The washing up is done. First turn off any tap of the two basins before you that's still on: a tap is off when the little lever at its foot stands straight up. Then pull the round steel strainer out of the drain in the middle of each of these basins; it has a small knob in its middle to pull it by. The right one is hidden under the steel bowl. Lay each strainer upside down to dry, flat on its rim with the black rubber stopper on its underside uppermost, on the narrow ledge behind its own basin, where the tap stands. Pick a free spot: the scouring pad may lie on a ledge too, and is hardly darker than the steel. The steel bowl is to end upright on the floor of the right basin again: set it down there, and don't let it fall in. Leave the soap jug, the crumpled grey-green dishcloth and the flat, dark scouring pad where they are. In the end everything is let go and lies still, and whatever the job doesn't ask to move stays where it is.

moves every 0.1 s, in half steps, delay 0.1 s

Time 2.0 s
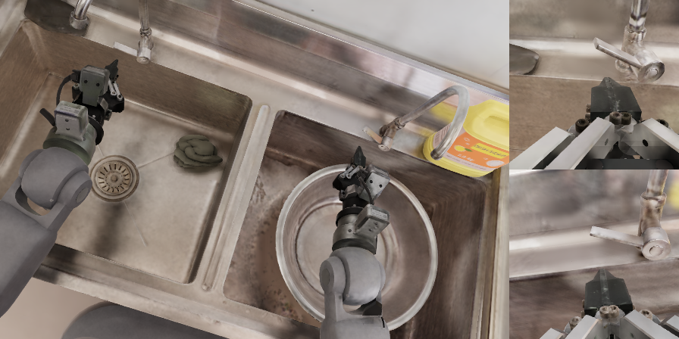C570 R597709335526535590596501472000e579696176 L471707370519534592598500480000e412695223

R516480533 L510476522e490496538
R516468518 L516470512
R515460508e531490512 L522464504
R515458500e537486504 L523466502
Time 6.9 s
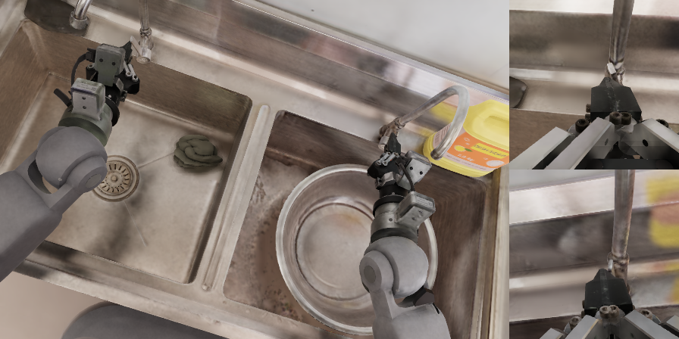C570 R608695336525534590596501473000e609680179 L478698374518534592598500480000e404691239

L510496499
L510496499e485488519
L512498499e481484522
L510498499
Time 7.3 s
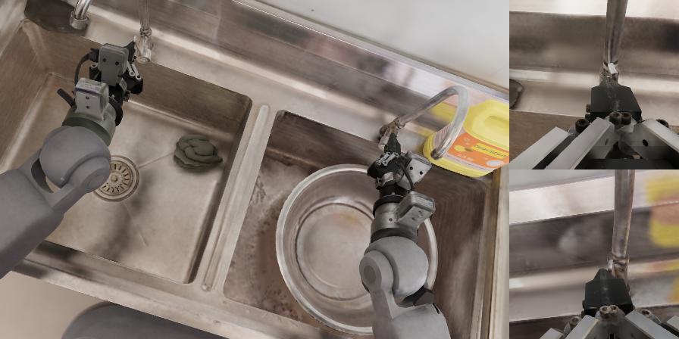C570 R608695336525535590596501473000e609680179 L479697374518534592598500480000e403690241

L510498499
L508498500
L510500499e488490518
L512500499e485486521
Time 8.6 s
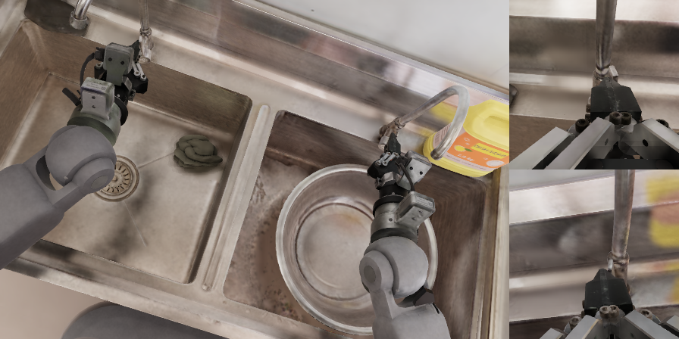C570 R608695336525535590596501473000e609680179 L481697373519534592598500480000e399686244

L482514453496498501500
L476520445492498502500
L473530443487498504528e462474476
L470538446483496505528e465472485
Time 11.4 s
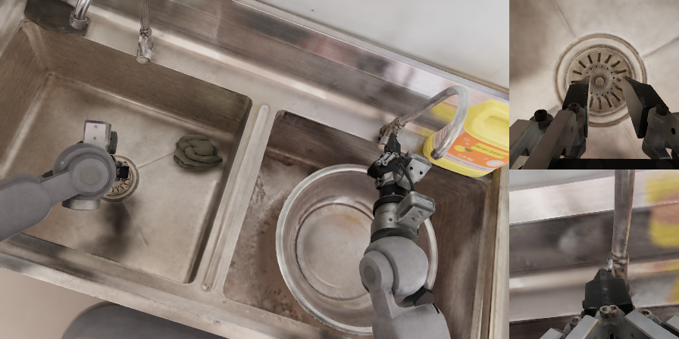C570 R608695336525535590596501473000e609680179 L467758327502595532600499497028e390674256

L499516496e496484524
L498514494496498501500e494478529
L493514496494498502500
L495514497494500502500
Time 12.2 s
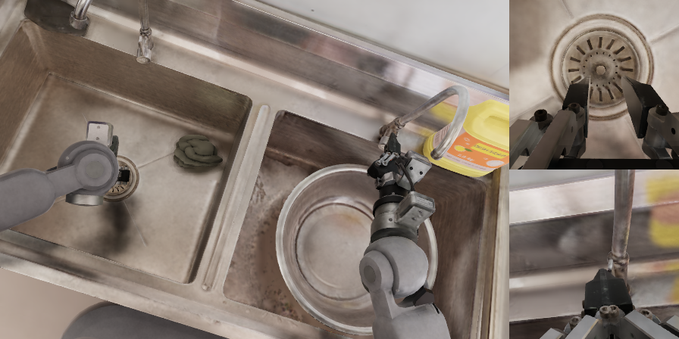C570 R608695336525535590596501473000e609680179 L467762325501597526600500497028e390671261

hold
hold
L499514502
L499528504
L501538502
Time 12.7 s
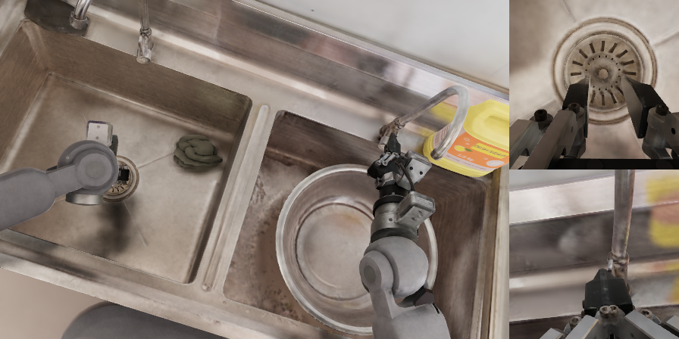C570 R608695336525535590596501473000e609680179 L467764326501596526600500497028e390671262

Re515486502 L500542500e506500513
Re519484501 L499538498e504496513
L496530501
L496520501
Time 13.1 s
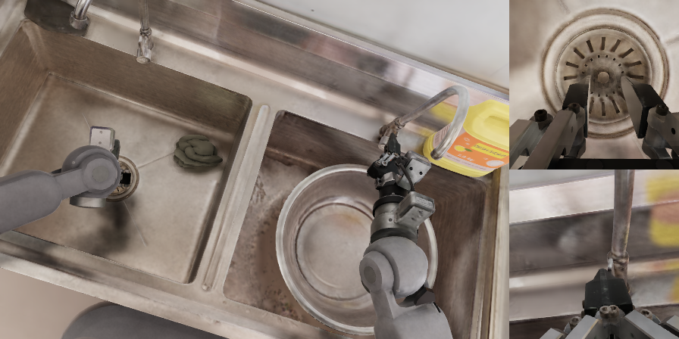C570 R608695336525535590596501473000e611678179 L467771326501597526600500497028e392672263

L502514499
L504508499500500500473
Re515486502 L503504497500500500473e499490513
Re515486502 L501502498500500500483e497490511
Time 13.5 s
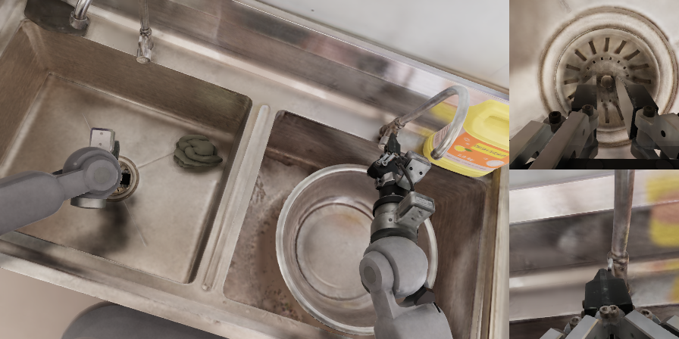C570 R608696336525535590596501473000e611678180 L467774326500596526600500498011e392672264

L499500498500500500490
R499498498 L499500498500500500490
L499500498500500500490
R490500488
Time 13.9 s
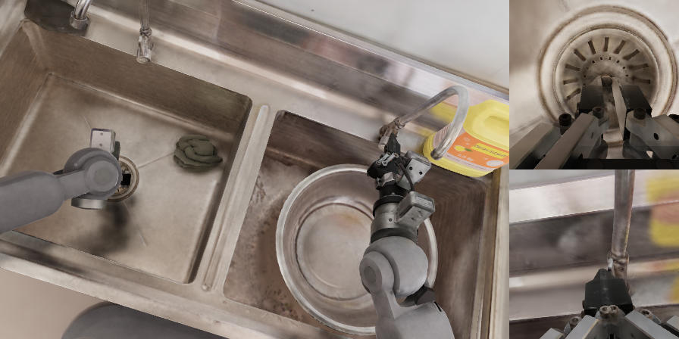C570 R608696336525535590596501473000e612677179 L467774326500596526600500498011e392671265

R482502480
R465504471499500504500 L502490499e495486512
R448504465500498508500 L502480499e491482513
R434502465503494518540 L503462503501500496490
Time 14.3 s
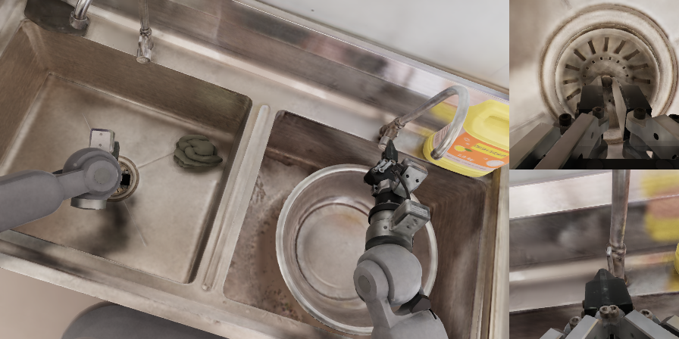C570 R605696331527535590596501471000e611677176 L467773326500597526600500498011e391670265

R428502467503494526540 L504450507500500494490
R427498471503492532532 L507436517502498485490
R426494473502492537513 L512428521502496477490
R430490474504492536500 L508426527501496473490
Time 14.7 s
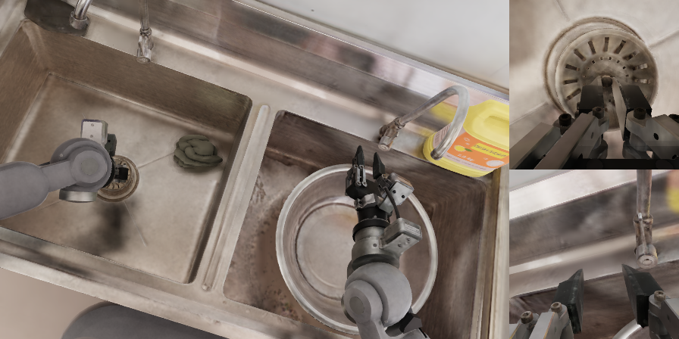C570 R593696325517538591595520474037e608677170 L468762327508596525600492499011e386664265

R429490477504492536500 L512426528501496468490
R453496482503494524500 L504452522502496479490
R454492484503494524500 L504454520500496479490
R440494480503494532500 L514440519497496470490
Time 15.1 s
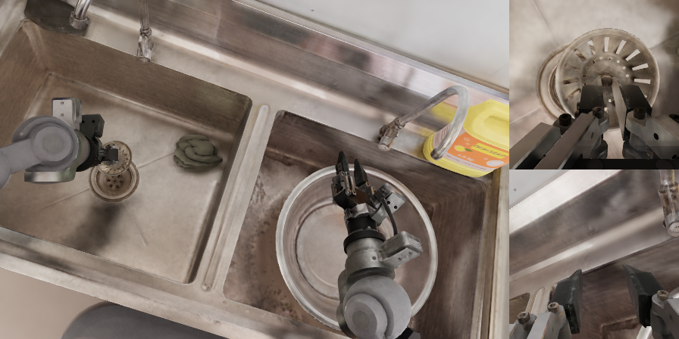C570 R582695321504538592588542479038e604678164 L471749330528593525595470502011e378653262

R452492485503494524500 L499452525502496479490
R451494483503494524500 L502454520502496479490
R440490480505494532500e469508471 L509442518498494471490
R451494483503494524500e473508479 L500454523501496481490
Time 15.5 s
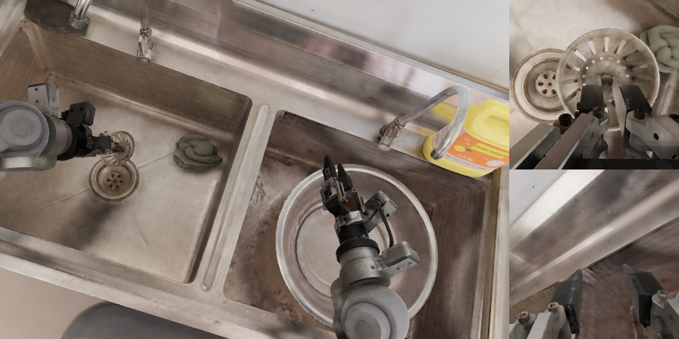C570 R572694318493535593579560483038e600679160 L472737335545585526587452505011e373646259

R452494487503494524500 L500456523502496479490
R438488487503492532500 L508442521499494469490
R451492487501494525500 L496456524501494481490
R448488494503494524500 L505456517500498479490
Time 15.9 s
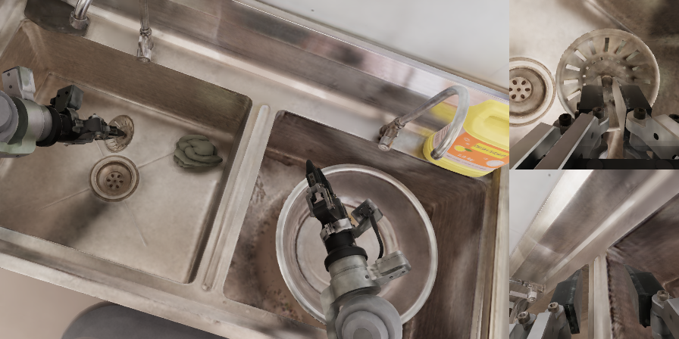C570 R564694315485533593569571486038e595680157 L473729338557577528579439507011e370639257

R429486498506492534500 L520440511499498469490
R445492497503494524500 L502462516501496481490
R446494501500494523500 L515466502501498481490
R429486508503492530500 L533452493500500471490
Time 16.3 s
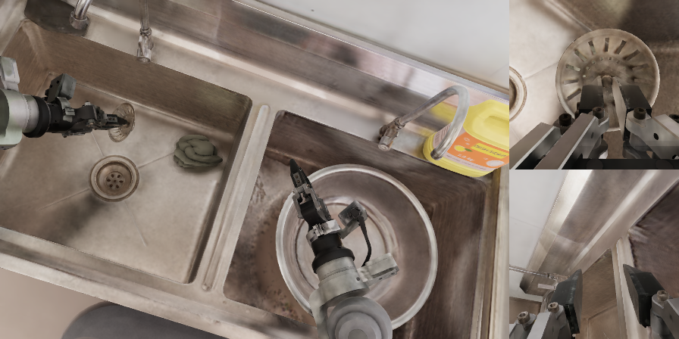C570 R555692315477528593556582489038e590683156 L477719340569566528567426508011e369636256

R440486507505492524500e467524509 L524462495500500479490
R441488506505492524500e465522510 L528468488501502481490
R432484509504492530500 L543456482502504472490
R440486509503494526500 L537464483502502477490
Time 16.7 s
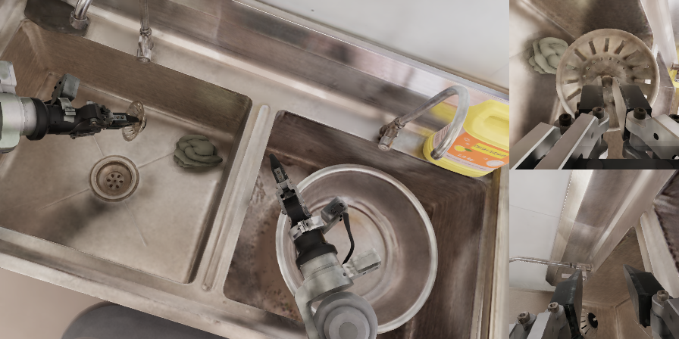C570 R544690317468521592541591494038e584687158 L484710338581552528553415507011e368635255

R440486509503494524500 L537466483502502477490
R430484510503492530500 L548454478502504472490
R438484508503492526500 L540464480502504477490
R441486506503492524500 L540464480502504477490
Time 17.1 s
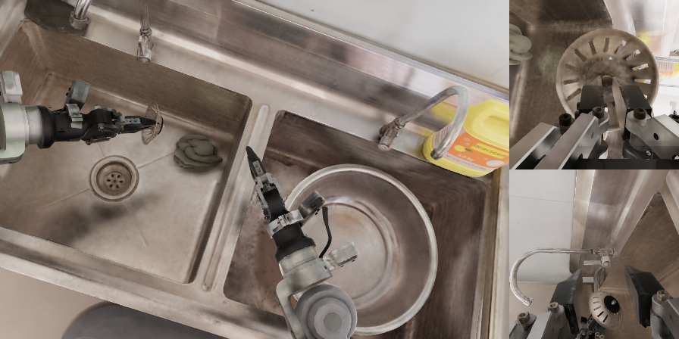C570 R532689319461513591524597496038e578691161 L492702334589536526537407505011e369636254

R436484508504492528500 L546458478501504473490e506518505
R445486505503494524500 L538464481500502477490e506516505
R457490504503494518500 L533468484500502479490
R464488504502494514500 L533468484502502479490
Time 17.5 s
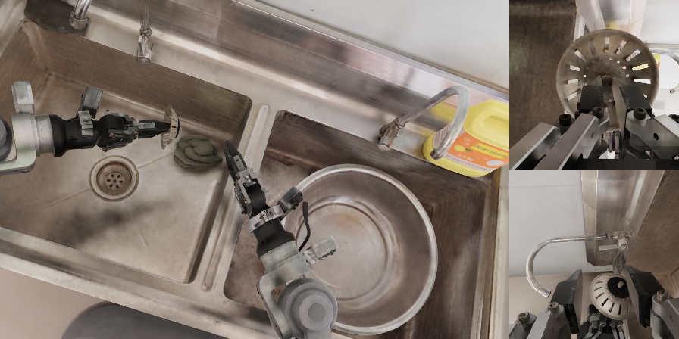C570 R522687320456505590508600499038e572694163 L500695329595520524520402503011e370640255

R468490503501496512500 L530474487501502483490
R473488501503498512500 L523480491501502487490
R481490499502498508500e515500508 L513486494502500491490
R489494499e525496507 L511490495500500494490
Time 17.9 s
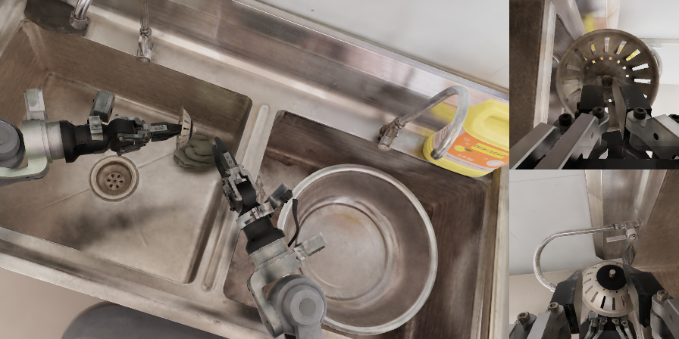C570 R518686321455501589501600499038e570695165 L505689327597509523508400502011e371645255

R491492498 L513490494500502494490
R493492498 L515486494500502492490
R493492498 L512488497500500492490
R493492498 L510490497502500493490
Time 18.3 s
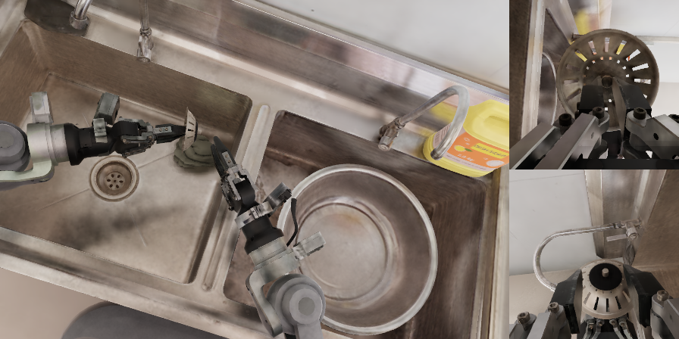C570 R517686321454501589501600500038e572695165 L508687326597504522504400502011e372647255

R495494497 L509492495500500494490e504502507
R498496499e518496503 L508492498e502500508
Re516496504 L504496501
L502496501
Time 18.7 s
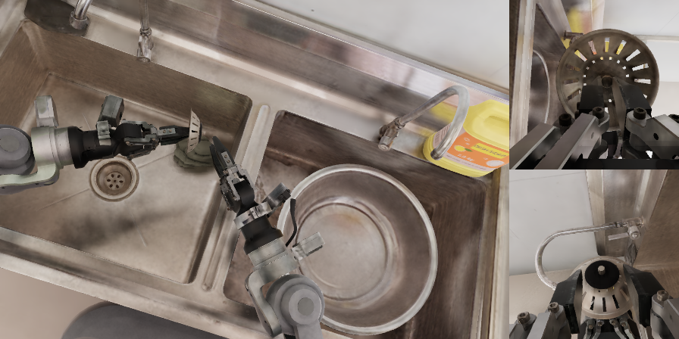C570 R517686321454500589500600500038e574695166 L509686325597501522501400502011e372647255

L501496502
L501496502
L501496504
L501496504
L501496502
hold
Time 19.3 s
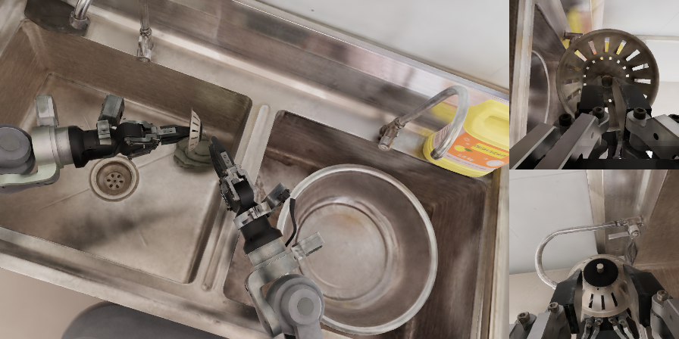C570 R517686321454500589500600500038e574695166 L509686325597501522501400502011e372647255

hold
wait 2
R497498505500500500481
R495498510500500500481
R494500514498500501486
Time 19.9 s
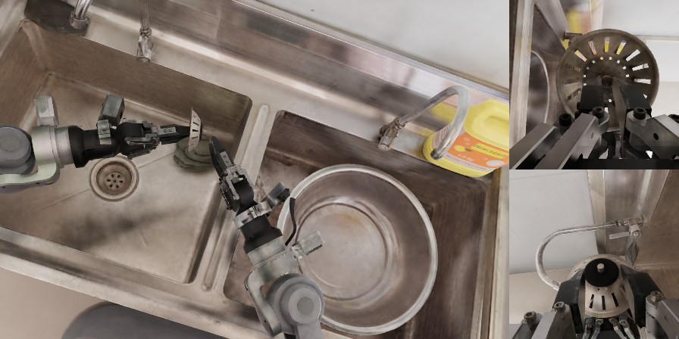C570 R516685322454500589500600500029e574695167 L509685325597501522501400502011e372647255

R494502514498500501495
R495500510
R492502509
R490504509e508502514
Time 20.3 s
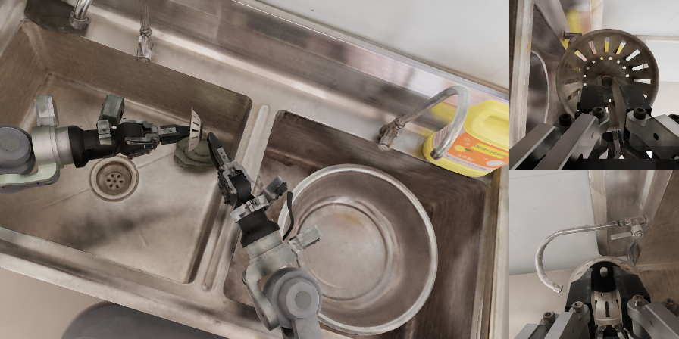C570 R515685324454500589500600500020e573696169 L509685325597501522501400502011e372647255

R492504509e512502513
R490504507
R490504507
R491504507
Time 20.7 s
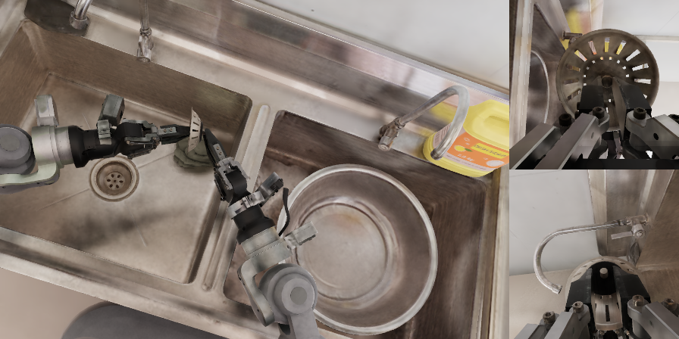C570 R513685325454500589500600500020e574697171 L509685325597501522501400502011e372647255

R493504506
R493502504e511500509
R500500500
R500500500500500500500
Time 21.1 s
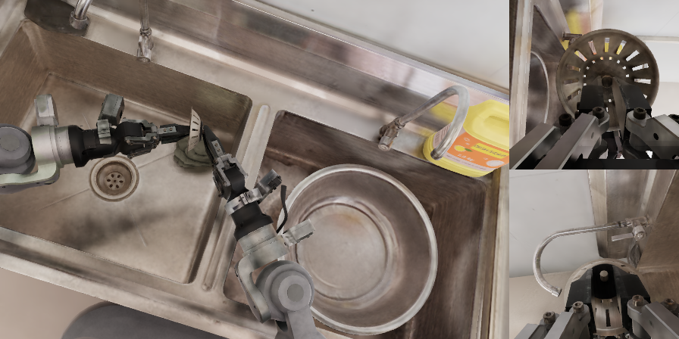C570 R513685327454500589499600500019e575697173 L509685325597501523501400502011e372647255

hold
hold
R500502500500500500480
R500502500500500500480
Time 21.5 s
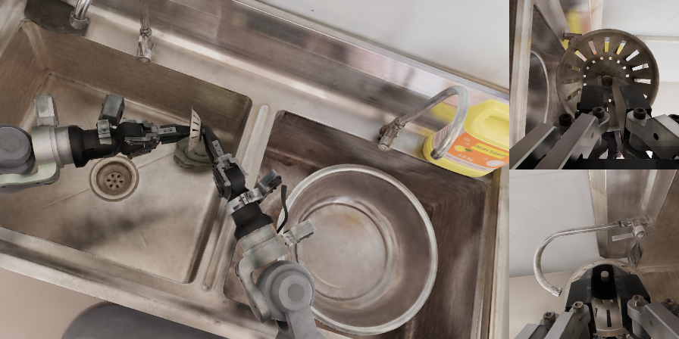C570 R513684327454500589499600500015e575697173 L509685325597501522501400502011e372647255

R500502500500500500489
R500500500500500500494
R500500500500500500494
R500500500500500500494
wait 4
L498502501502500499518
L498502501502500499518
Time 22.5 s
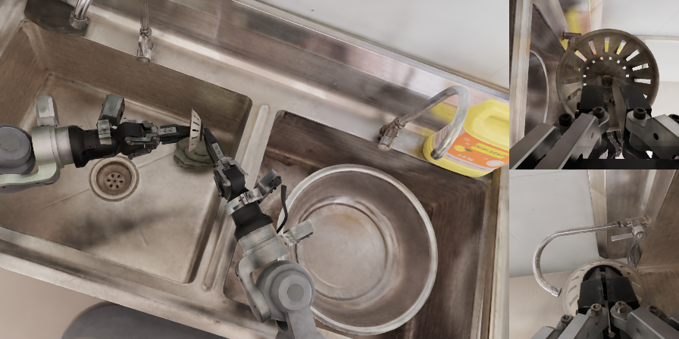C570 R513685327454500589499600500006e575697173 L509685325598501522501400501013e372647255

L501500502499500498515
L502496499499500498505
hold
hold
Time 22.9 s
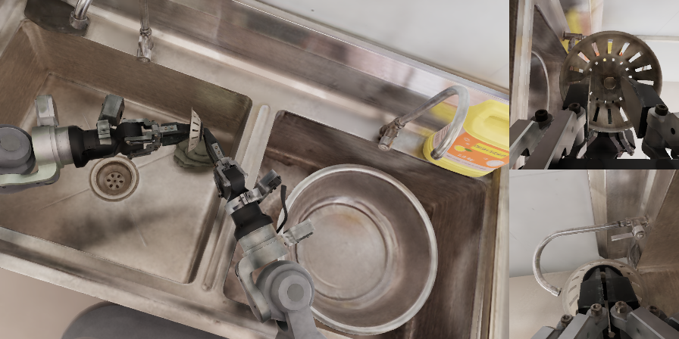C570 R513685327454500589499600500006e575697173 L509685325597501522500400502027e372647255

hold
L494500500
L489500499
L471500500
R500500500499500496494 L454500501503500503500
R499500502499498490494 L438502501507498510500
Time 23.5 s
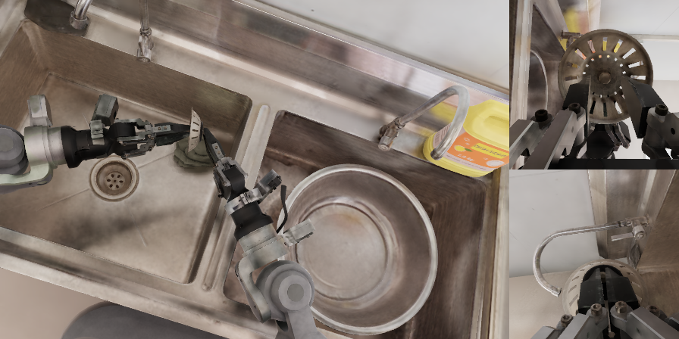C570 R513685327454501589500600499006e576697174 L504685325597501522501400501027e370642254

R497500505500496485494 L430500497510500512500
R497500503501496487494 L447498497509500508500
R497500503501494483494 L446500495510498512500
R497504505499492475494 L435500492513498517500
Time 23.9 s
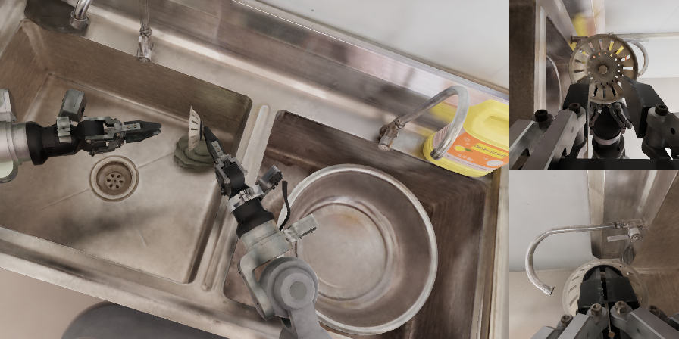C570 R513685327452505588511599500006e579697176 L491685324597507524508401493027e367629252

R500500506500494477494 L443500491513500515500
R498496507501494475494 L451500489510500514500
R495502506501492466494 L447500488510500514500
R496498509502490464494 L467500493507500509500
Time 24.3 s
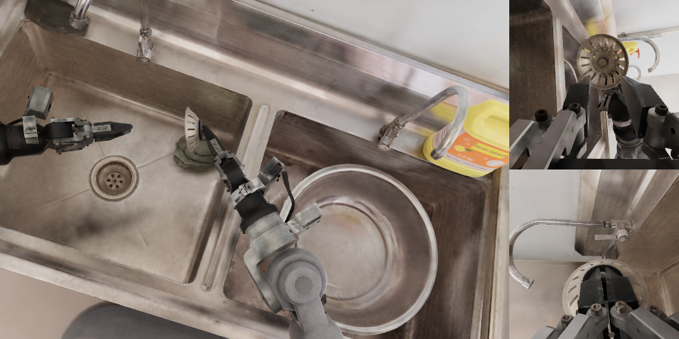C570 R513686329450514586527596500006e583696181 L481684323596514525518403485027e365616251

R496496509500490465494 L491504496
R497496511500490465494
R496494509502490464494
R499498511502490462494
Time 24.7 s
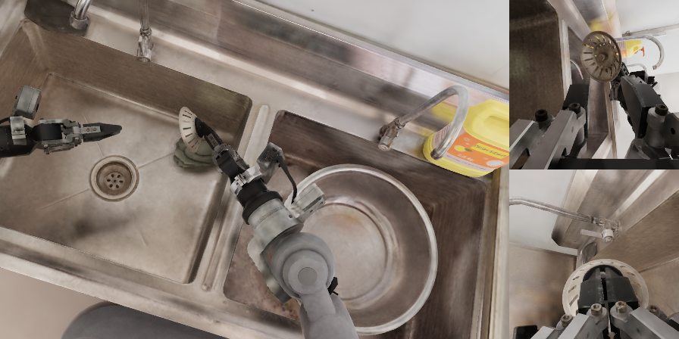C570 R512687330450528582551586502006e589695191 L478684322596515525520403483027e366611251

R496498509502490464494
R497496511502490464494
R496498509500490465494
R496496516502492464494e537468579
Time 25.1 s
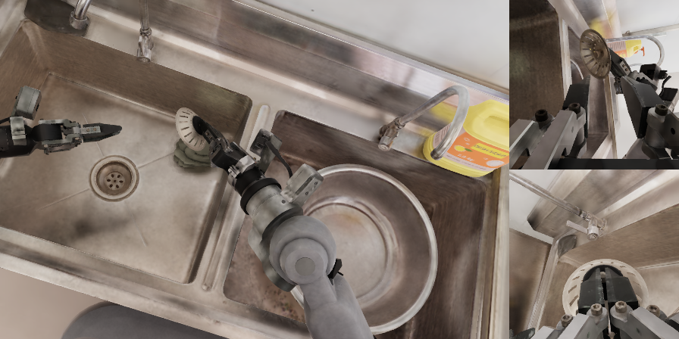C570 R512688332454543578574567507006e594692205 L478684322596516525520403483027e366611251

R495498518502494464494e541462586
R493510533504496462494
R489518547504498463494
R484526559504502470494e491476586
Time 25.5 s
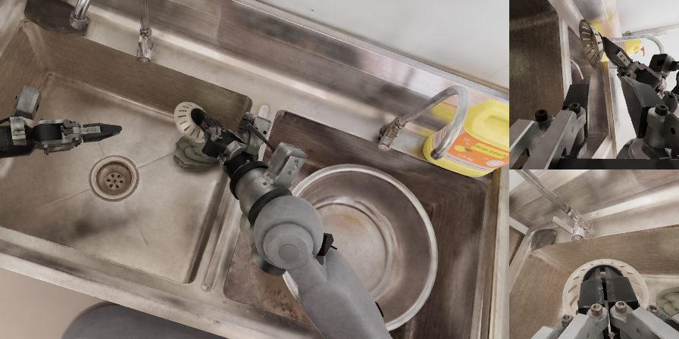C570 R511689337463551578587548510006e597688219 L478684322596516525520403483027e366611251

R485530565507506473494e491472584
R489530557505506476494
R484532554504506478494
R487532562505508476494e472478568
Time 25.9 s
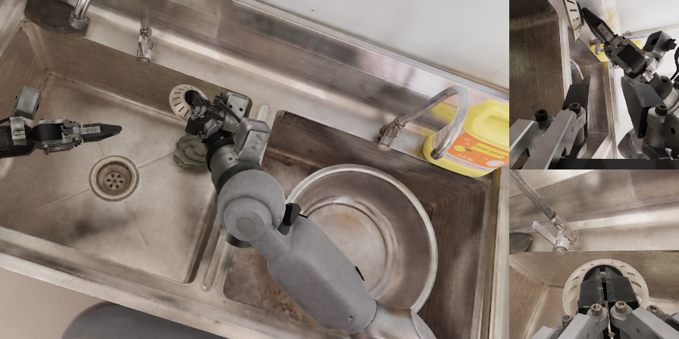C570 R508695351477553582595529507006e593684235 L478684322596516525520403483027e366611251

R486534560505508476494e474472570
R490528559505506476494
R490526553505506480494
R492522546503506482494
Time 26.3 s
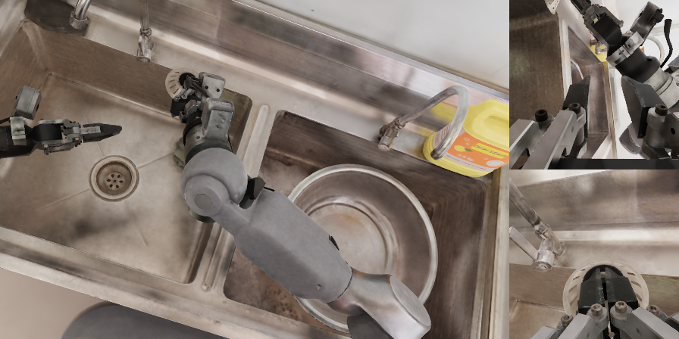C570 R506701361488553584599516504006e587680245 L478684322596516525520403483027e366611251

R495520535502504487494e482476540
R498512521502502491494e499474532
R504508520504502491494
R499508519502502491494
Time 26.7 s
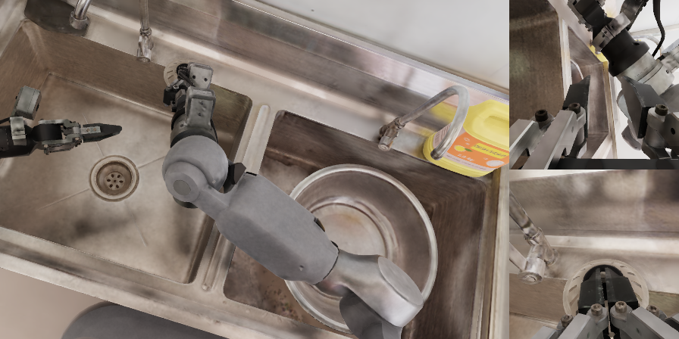C570 R505704367494552585600508502006e583677252 L478684322596516525520403483027e366611251

R499510517502502493494
R500506515502504493494
R499508513500504494494e494480523
R498504515500502494494e496478524
